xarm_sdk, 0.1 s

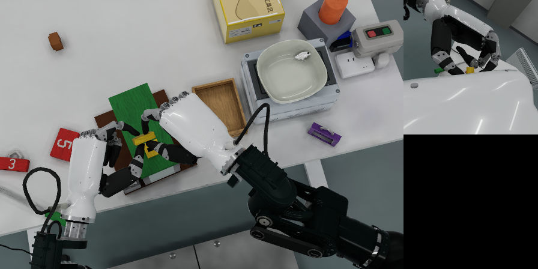R 414 16 305, 8 91 -41, 88 12 46, 10, tips -26 128 157, -33 164 176, -33 125 126, -53 131 115, -72 137 105. L 413 27 303, 24 -96 -15, 89 15 44, 13, tips 29 123 193, 31 174 203, 39 130 153, 60 135 147, 81 139 140. Camera 155 -14 1118, 28 -7 -96, -25 -97 0
right.set_servo_cartesian([414.0, 16.2, 304.6, 131.4, -52.2, 139.9])
right.set_gripper_position(88)
right.move_thumb(-26.4, 128.0, 157.4)
right.move_index(-33.0, 164.2, 176.0)
right.move_middle(-33.5, 125.4, 125.8)
right.move_ring(-52.8, 130.8, 114.9)
right.move_little(-72.5, 136.9, 105.3)
left.set_servo_cartesian([413.0, 26.6, 302.9, 109.0, 62.3, 31.1])
left.set_gripper_position(117)
left.move_thumb(29.5, 122.5, 193.3)
left.move_index(31.3, 173.8, 203.5)
left.move_middle(38.5, 130.1, 152.8)
left.move_ring(60.2, 135.3, 146.8)
left.move_little(81.4, 139.3, 140.3)

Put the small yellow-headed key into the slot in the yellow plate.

right.set_servo_cartesian([414.8, 15.4, 303.7, 131.4, -52.2, 139.7])
right.set_gripper_position(0)
right.move_thumb(-26.4, 127.8, 157.5)
right.move_index(-33.0, 164.4, 176.0)
left.set_servo_cartesian([414.0, 27.2, 304.0, 108.9, 62.3, 30.9])
left.set_gripper_position(325)
left.move_thumb(29.3, 117.8, 193.9)
left.move_index(30.9, 183.2, 204.3)
